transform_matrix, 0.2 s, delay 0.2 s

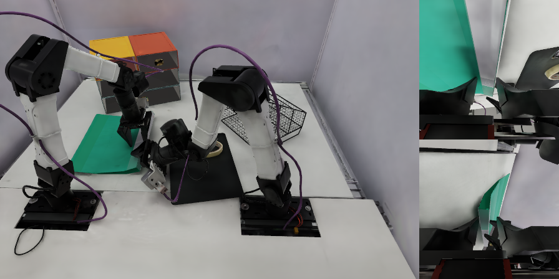R 163 123 29, -6 90 -43, -6 43 90, 47. L 249 145 31, 0 -12 -99, 6 -99 12, 47. Camera -437 -137 637, 76 3 -65, 4 -100 0
right matrix: -0.996 -0.061 -0.062 0.163 -0.082 0.432 0.898 0.123 -0.028 0.900 -0.435 0.029; gripper: 0.047
left matrix: 0.998 0.060 0.003 0.249 0.060 -0.991 -0.122 0.145 -0.005 0.122 -0.993 0.031; gripper: 0.047

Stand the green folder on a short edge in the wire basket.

right matrix: -0.998 -0.034 -0.046 0.168 -0.057 0.443 0.895 0.139 -0.010 0.896 -0.444 0.028; gripper: 0.046
left matrix: 0.999 0.052 -0.006 0.252 0.051 -0.990 -0.129 0.150 -0.012 0.128 -0.992 0.017; gripper: 0.044
